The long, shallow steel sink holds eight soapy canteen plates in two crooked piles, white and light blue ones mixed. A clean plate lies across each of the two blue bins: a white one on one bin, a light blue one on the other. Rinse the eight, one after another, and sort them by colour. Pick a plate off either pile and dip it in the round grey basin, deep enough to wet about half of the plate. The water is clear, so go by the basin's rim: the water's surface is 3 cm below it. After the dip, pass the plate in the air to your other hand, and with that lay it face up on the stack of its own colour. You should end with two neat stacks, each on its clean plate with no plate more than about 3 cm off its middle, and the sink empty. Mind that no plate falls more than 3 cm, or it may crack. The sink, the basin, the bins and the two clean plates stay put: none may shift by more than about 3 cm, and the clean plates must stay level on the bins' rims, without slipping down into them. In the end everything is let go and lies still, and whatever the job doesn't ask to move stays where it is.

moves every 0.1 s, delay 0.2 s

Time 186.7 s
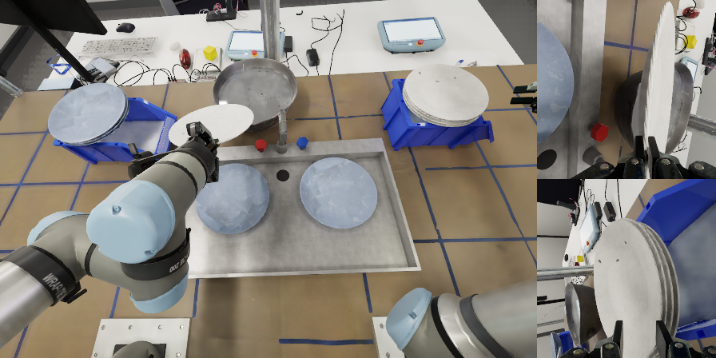C566 R660617357428551547544586474032 L464602321501564577490423563006

L491491508501502502493
L496496504
L499498501
hold
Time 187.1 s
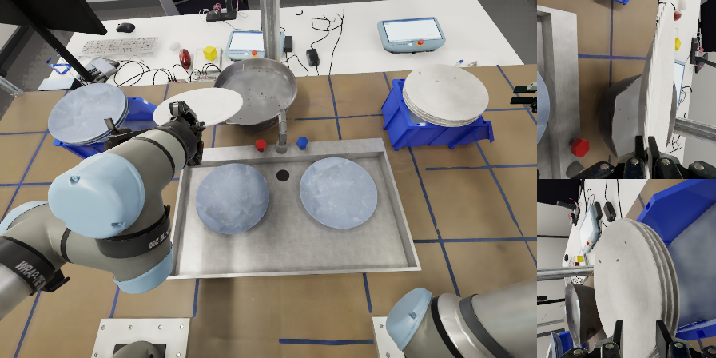C566 R660617357428551547544586474032 L460598325501562578494422562006

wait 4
L502502505499501501493
L508506518497503502493
L516514538493508503493
L526525560489512504493
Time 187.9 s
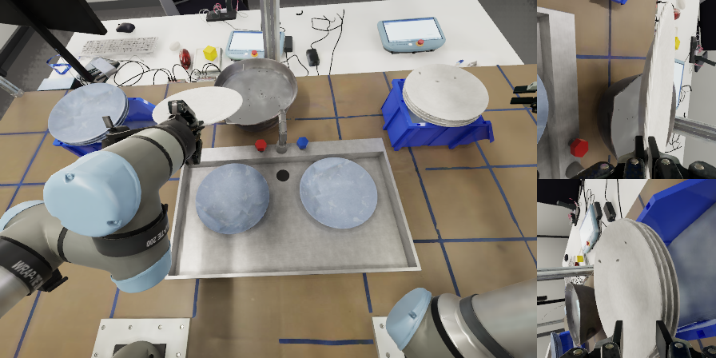C566 R660617357428551547544586474032 L460598326501562578495422562006

L534537580485517505493
L539549595482521505493
L542561603480524505493
L533551581484519504493
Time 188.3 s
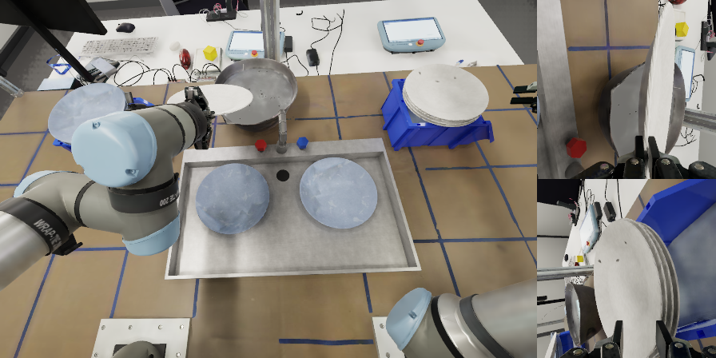C566 R660617357428551547544586474032 L466604341507570571505428570006

L532557579484519503493
L530561573485519501493
L529565570485519500493
L526563562486517500493
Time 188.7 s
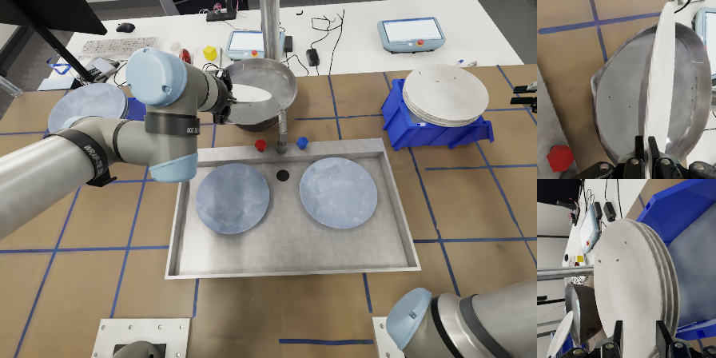C566 R660617357428551547544586474032 L475617362516580558519439577006

L520552548489514499493
L513536532493509500493
L508522518496505500493
L504513509498503500493
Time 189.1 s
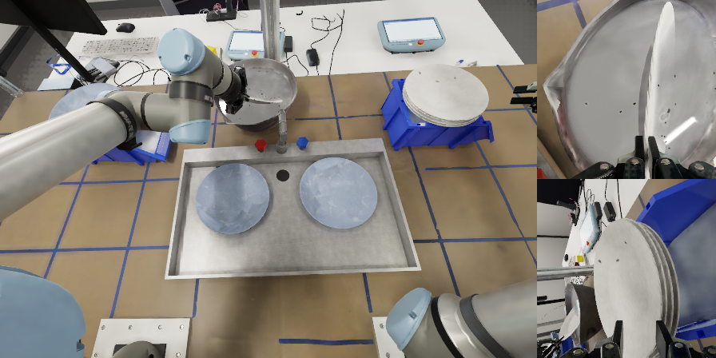C566 R660617357428551547544586474032 L481630376524585547530448580006

L502507504
L501505502
L500503501
L499502501
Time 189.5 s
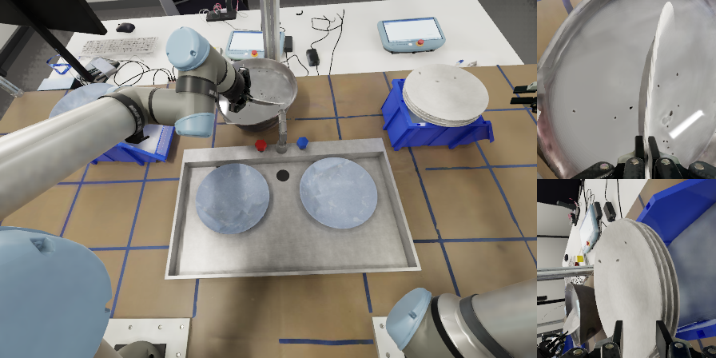C566 R660617357428551547544586474032 L482633378525586545532449580006

hold
hold
hold
hold
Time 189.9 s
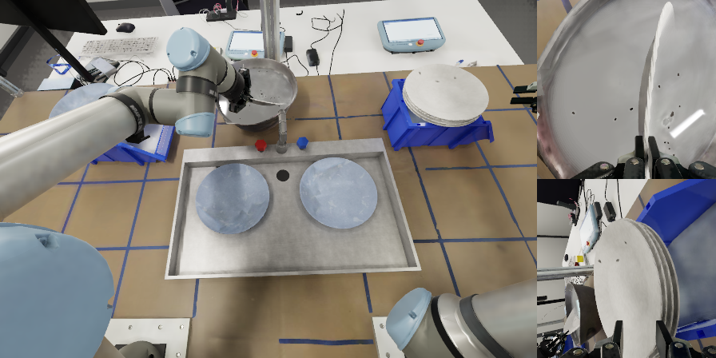C566 R660617357428551547544586474032 L482633379525586545532449580006

hold
L503492496502500498493
L510473486506502493493
L520444468513505486493
L530412445521509479493
L537386418528514473493
L531404428523512478493
L533396407527515477493
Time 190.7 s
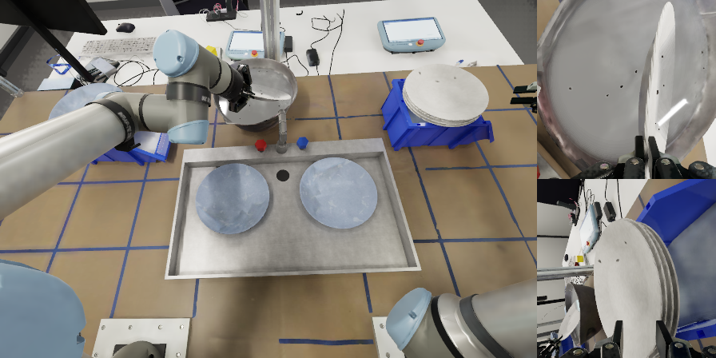C566 R660617357428551547544586474032 L487619370537576553528436572006

L523425427519511484493
L525419407523514482493
L525419393524516482493
L520436411520514486493
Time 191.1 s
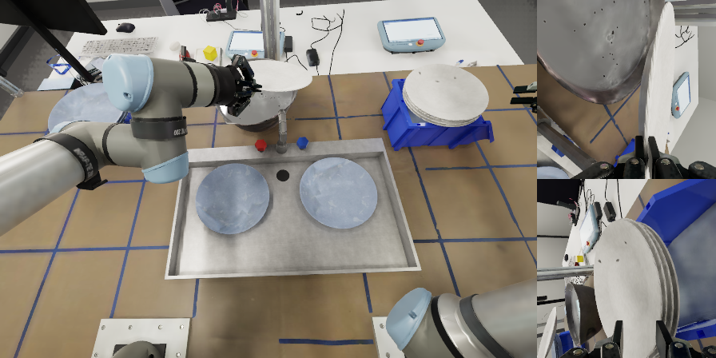C566 R660617357428551547544586474032 L494597351555557561523419554006

L519442409519514487493
L514457426515511491493
L510471446511508494493
L506482465507505496493
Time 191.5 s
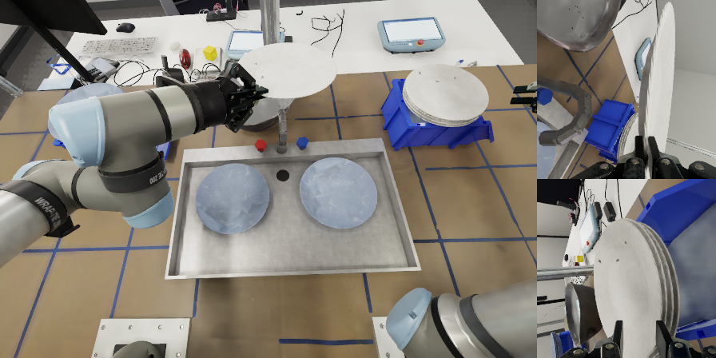C566 R660617357428551547544586474032 L499581329569538562518409537006

L503490481504503498493
L502495490
L501497495
L501499497
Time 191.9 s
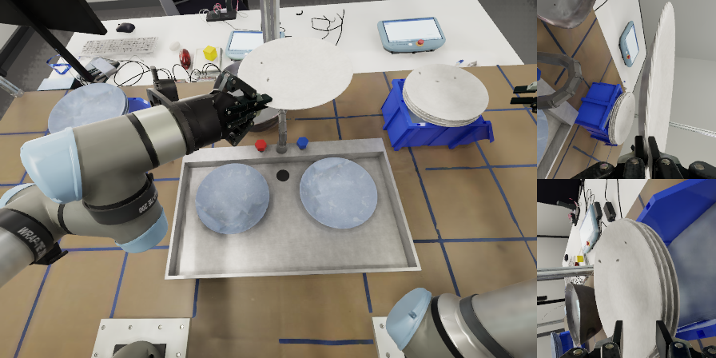C566 R660617357428551547544586474032 L501576321572533561516406531006

L500499499
hold
hold
R484494503500498501500
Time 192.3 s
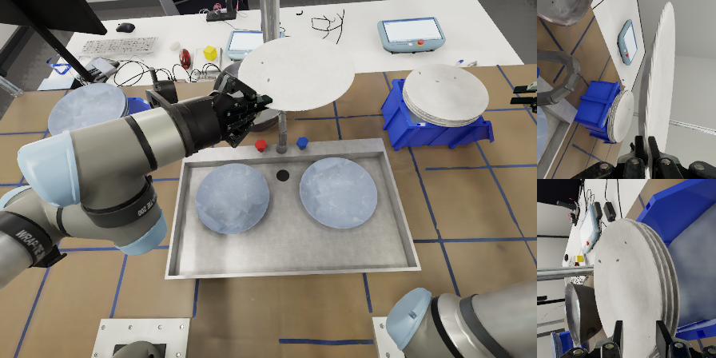C566 R660617357428551547544586474032 L501576320573532561516406531006

R440477510500492503500
R378452514500484507500
R385455513500485506500
R333435506500479509500
R368449501500483507500
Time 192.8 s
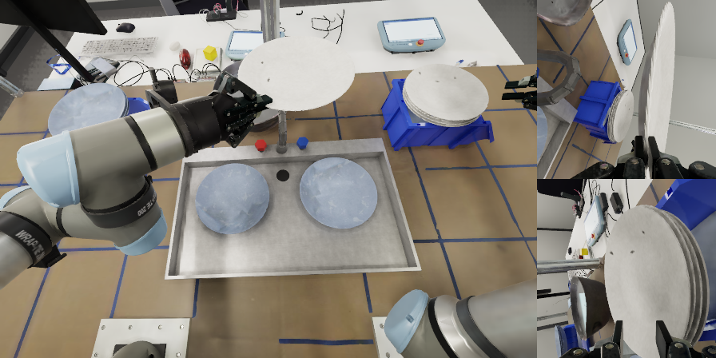C566 R644611359423548541543587478032 L501576320573532561516406531006

R400461498500487506500
R363447485499482508500
R392458486499486506500
R343439467498480509500
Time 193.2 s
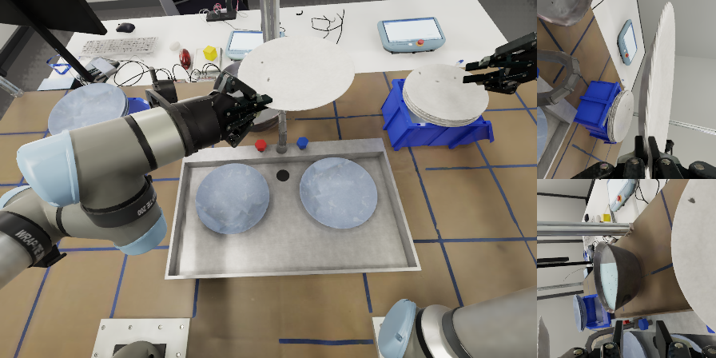C566 R614599359415544530540590483032 L501576320573532561516406531006

R375451471498484507500
R406463475498488505500
R386455461497485506500
R377450449497483507500
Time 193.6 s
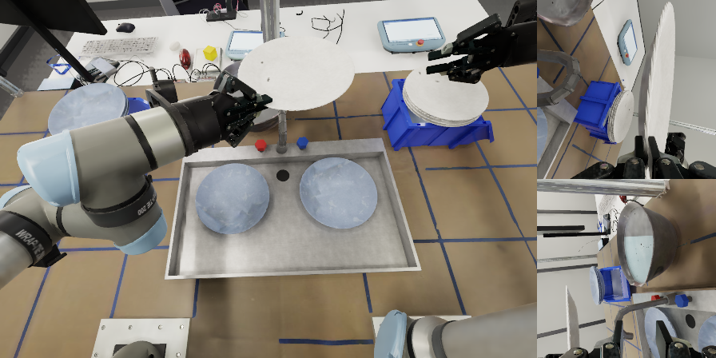C566 R582586354409539517537592487032 L501576320573532561516406531006

R395458455497485506500
R410463457498487505500
R442476471499492503500
R465486481499495502500
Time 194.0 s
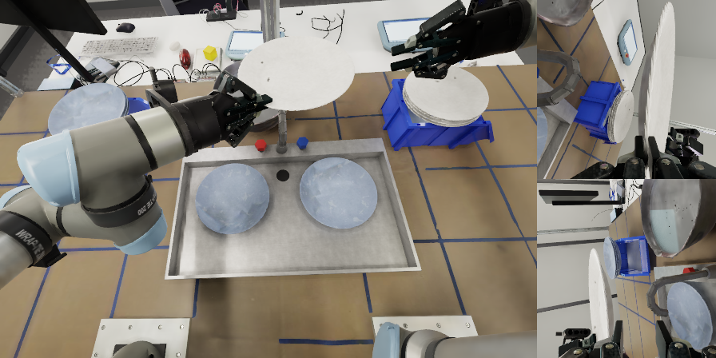C566 R556576344406534505534594490032 L501576320573532561516406531006

R481492490500497501500
R490496495
R495498497
R497499499
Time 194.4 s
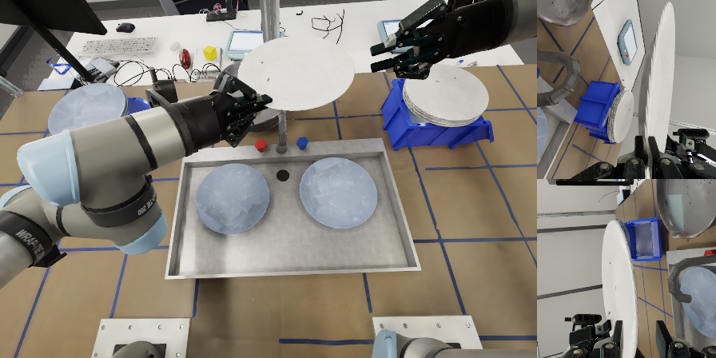C566 R548573339406533501533594490032 L501576320573532561516406531006

hold
hold
hold
hold
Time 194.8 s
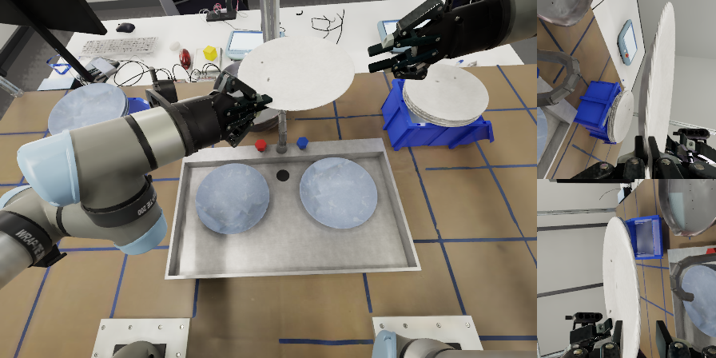C566 R547573339406533501533594491032 L501576320573532561516406531006

hold
R495502500
R490505501
R484507501
R480509501
R478509501501501500500
R478509502
